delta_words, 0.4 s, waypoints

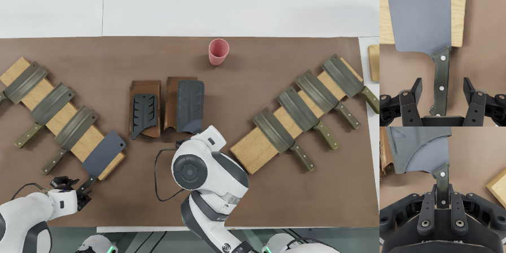R 24 744 31, 6 97 22, 99 -4 -10, 23. L -408 806 -136, 6 99 8, 76 1 -65, 63. Camera 860, 0 99 12, 100 0 0

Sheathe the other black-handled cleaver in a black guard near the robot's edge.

R right 75 up 5 near 32 ccw 5 tipleft 1 close 23 L right 3 down 17 away 6 tipaway 0 close 1
